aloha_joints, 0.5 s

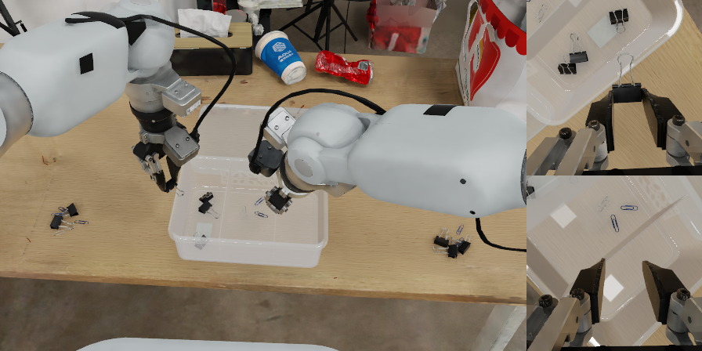R joints 61 70 -104 91 119 -39 10, 601 -36 122, 40 14 -90, 74 -64 23, 34. L joints -54 -78 114 -53 -47 -17 73, 629 163 126, 1 0 -100, -79 61 -1, 23. Camera 8 -15 865, 66 1 -75, 4 -100 1
[-0.949, -1.355, 1.987, -0.926, -0.819, -0.296, 1.271, 0.23, 1.059, 1.230, -1.818, 1.585, 2.084, -0.680, 0.167, 0.34]

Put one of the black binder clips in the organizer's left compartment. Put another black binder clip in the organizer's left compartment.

[-0.903, -1.434, 1.962, -0.945, -0.811, -0.258, 1.219, 0.00, 1.135, 1.161, -1.964, 1.550, 1.963, -0.717, -0.075, 0.35]
